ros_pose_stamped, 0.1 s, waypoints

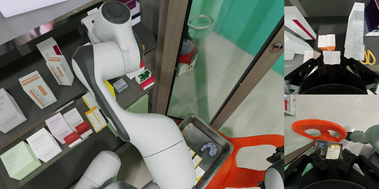R 335 -230 469, -1 1 -100, -100 1 1, 85. L 352 462 547, 8 45 -89, 97 -26 -4, 50. Camera 19 31 1164, 41 28 -87, 57 -82 0
right_pose: {position: {x: 0.3348, y: -0.2303, z: 0.4686}, orientation: {x: -0.705, y: 0.709, z: 0.006, w: 0.001}}
right_gripper: {position: 0.0850}
left_pose: {position: {x: 0.3521, y: 0.4622, z: 0.5469}, orientation: {x: -0.774, y: -0.588, z: -0.172, w: 0.158}}
left_gripper: {position: 0.0501}

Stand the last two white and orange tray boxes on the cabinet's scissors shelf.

right_pose: {position: {x: 0.3351, y: -0.2304, z: 0.4691}, orientation: {x: -0.705, y: 0.709, z: 0.006, w: 0.001}}
left_pose: {position: {x: 0.3543, y: 0.4618, z: 0.5475}, orientation: {x: -0.774, y: -0.591, z: -0.171, w: 0.148}}
left_gripper: {position: 0.0106}
